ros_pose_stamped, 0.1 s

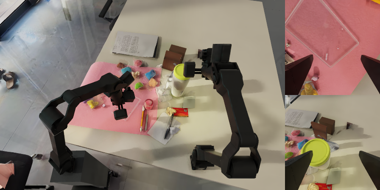R 357 -317 283, 76 -2 -65, -3 -100 1, 86. L 276 67 59, 2 -3 -100, -98 -21 -1, 86. Camera -125 -46 856, 51 -1 -86, -2 -100 0
right_pose: {position: {x: 0.3571, y: -0.3174, z: 0.2834}, orientation: {x: 0.909, y: -0.010, z: 0.416, w: 0.009}}
right_gripper: {position: 0.0860}
left_pose: {position: {x: 0.2759, y: 0.0671, z: 0.0585}, orientation: {x: 0.779, y: -0.627, z: 0.016, w: 0.004}}
left_gripper: {position: 0.0860}

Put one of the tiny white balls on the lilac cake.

left_pose: {position: {x: 0.2659, y: 0.0591, z: 0.0480}, orientation: {x: 0.758, y: -0.652, z: -0.004, w: 0.002}}
